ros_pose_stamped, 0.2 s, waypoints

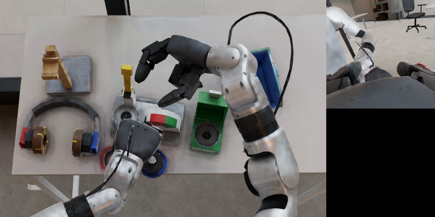R 347 14 276, -62 76 -20, 78 58 -21, 55, tips -28 53 130, -29 118 127, -56 47 56. L 284 38 65, -2 2 -100, 81 -58 -3, 50, tips 13 48 127, 12 106 132, 44 34 51. Camera 39 1 1029, 34 -1 -94, -3 -100 0
right_pose: {position: {x: 0.3469, y: 0.0136, z: 0.2757}, orientation: {x: -0.407, y: -0.659, z: -0.208, w: 0.598}}
right_gripper: {position: 0.0547}
right_thumb: {thumb_x: -0.0275, thumb_y: 0.0534, thumb_z: 0.1297}
right_index: {index_x: -0.0293, index_y: 0.1176, index_z: 0.1270}
right_middle: {middle_x: -0.0563, middle_y: 0.0472, middle_z: 0.0560}
left_pose: {position: {x: 0.2842, y: 0.0376, z: 0.0645}, orientation: {x: -0.890, y: -0.455, z: 0.004, w: 0.013}}
left_gripper: {position: 0.0497}
left_thumb: {thumb_x: 0.0132, thumb_y: 0.0482, thumb_z: 0.1265}
left_index: {index_x: 0.0124, index_y: 0.1061, index_z: 0.1321}
left_middle: {middle_x: 0.0439, middle_y: 0.0342, middle_z: 0.0515}

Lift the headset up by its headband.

right_pose: {position: {x: 0.3468, y: 0.0137, z: 0.2757}, orientation: {x: -0.406, y: -0.659, z: -0.208, w: 0.598}}
right_gripper: {position: 0.0600}
right_thumb: {thumb_x: -0.0274, thumb_y: 0.0540, thumb_z: 0.1297}
right_index: {index_x: -0.0291, index_y: 0.1171, index_z: 0.1270}
left_pose: {position: {x: 0.2961, y: 0.0693, z: 0.0905}, orientation: {x: -0.859, y: -0.511, z: 0.019, w: 0.024}}
left_gripper: {position: 0.0569}
left_thumb: {thumb_x: 0.0133, thumb_y: 0.0478, thumb_z: 0.1265}
left_index: {index_x: 0.0123, index_y: 0.1057, index_z: 0.1321}
